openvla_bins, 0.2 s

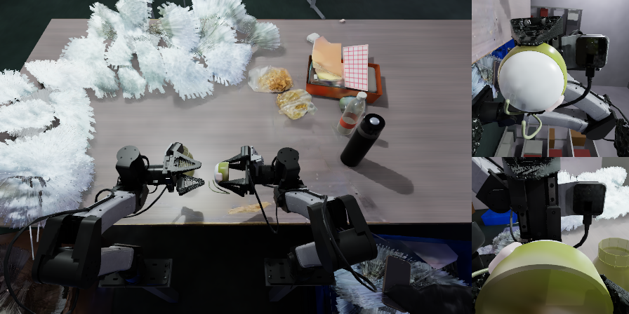R -35 49 814, -100 -2 2, 3 -78 63, 70. L -106 49 795, 100 -1 2, 1 -57 -82, 93. Camera 912, 1 -54 -84

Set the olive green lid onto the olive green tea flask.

128 127 129 127 128 129 79 128 128 128 127 128 127 254
